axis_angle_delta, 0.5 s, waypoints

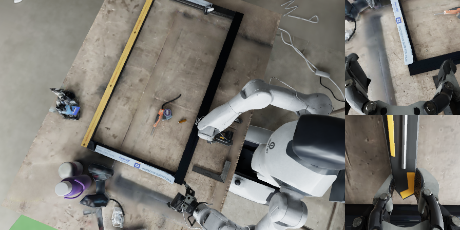R 341 5 27, -34 -2 -94, -5 100 0, 33. L 463 363 259, 80 -18 -57, -23 -97 -2, 120. Camera 541 211 1451, 6 -17 -98, -94 -35 0

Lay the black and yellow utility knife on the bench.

right position: -0.1 -0.2 -0.8; rotation: -0.10 0.99 0.07 0.4; gripper: 4.9
